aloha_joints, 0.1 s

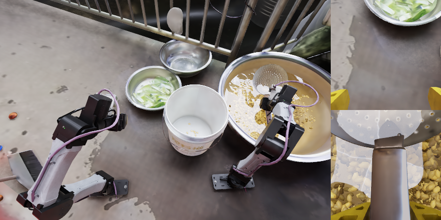R joints -37 98 68 -21 -9 -17, 371 -560 50, 59 -24 -77, -32 -95 6, 30. L joints -32 63 89 -79 -14 -17, 219 218 259, 62 -11 -78, -18 -98 0, 71. Camera -146 8 896, 52 0 -85, -5 -100 -3
[-0.565, 1.104, 1.560, -1.387, -0.240, -0.301, 0.75, -0.652, 1.715, 1.179, -0.362, -0.164, -0.294, 0.32]

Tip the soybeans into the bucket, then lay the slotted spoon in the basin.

[-0.565, 1.104, 1.560, -1.387, -0.240, -0.301, 0.75, -0.664, 1.776, 1.212, -0.311, -0.199, -0.258, 0.00]
